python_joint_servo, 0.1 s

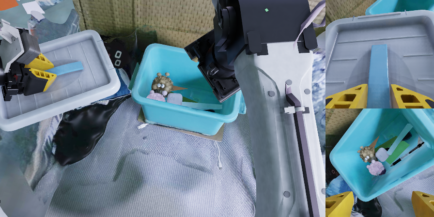R joints 16 114 130 -84 -1 60, 420 -46 281, 37 14 -92, -63 -69 -35, 61. L joints 37 112 107 -84 56 94, 380 287 243, 51 -65 -56, -82 -57 -7, 22. Camera 110 -15 704, 45 9 -89, 20 -98 0
right.servo_j([0.275, 1.984, 2.275, -1.462, -0.025, 1.054])
right.gripper.move(0.061)
left.servo_j([0.647, 1.960, 1.865, -1.466, 0.977, 1.649])
left.gripper.move(0.022)

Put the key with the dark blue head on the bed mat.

right.servo_j([0.290, 2.018, 2.334, -1.466, -0.008, 1.121])
right.gripper.move(0.060)
left.servo_j([0.664, 1.939, 1.896, -1.472, 0.998, 1.649])
left.gripper.move(0.011)
